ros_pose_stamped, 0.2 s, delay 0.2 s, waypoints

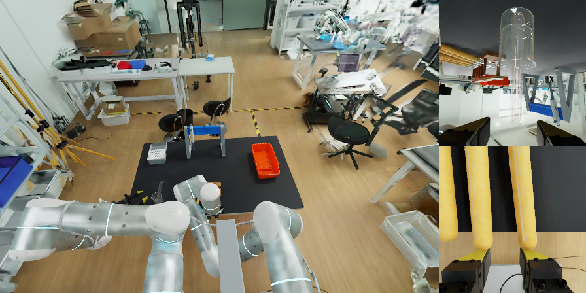R 446 38 8, 9 0 -100, -1 -100 0, 33. L 553 446 160, 57 -81 -14, 82 57 0, 44. Camera -112 23 1243, 69 -5 -72, -8 -100 -1
right_pose: {position: {x: 0.4456, y: 0.0376, z: 0.0081}, orientation: {x: 0.999, y: -0.006, z: 0.044, w: 0.001}}
right_gripper: {position: 0.0330}
left_pose: {position: {x: 0.5528, y: 0.4456, z: 0.1599}, orientation: {x: 0.350, y: 0.669, z: -0.303, w: 0.582}}
left_gripper: {position: 0.0443}

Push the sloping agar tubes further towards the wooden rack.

right_pose: {position: {x: 0.4597, y: 0.0385, z: 0.0121}, orientation: {x: 0.999, y: -0.009, z: 0.045, w: 0.001}}
right_gripper: {position: 0.0328}
left_pose: {position: {x: 0.5528, y: 0.4445, z: 0.1591}, orientation: {x: 0.350, y: 0.668, z: -0.304, w: 0.583}}
left_gripper: {position: 0.0452}
